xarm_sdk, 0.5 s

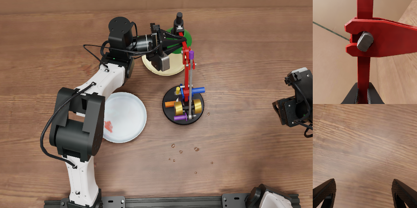R 270 -314 211, 48 9 -87, 27 -96 4, 59. L 456 -36 243, 10 -100 0, -46 -4 -89, 9. Camera 36 40 917, 32 1 -95, -2 -100 -1
right.set_servo_cartesian([270.2, -313.8, 211.4, 177.1, -29.1, 17.1])
right.set_gripper_position(530)
left.set_servo_cartesian([456.2, -35.6, 242.9, -90.2, -27.6, -174.3])
left.set_gripper_position(78)

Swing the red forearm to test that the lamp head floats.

right.set_gripper_position(533)
left.set_servo_cartesian([450.6, -13.1, 248.0, -90.1, -22.9, -163.6])
left.set_gripper_position(0)
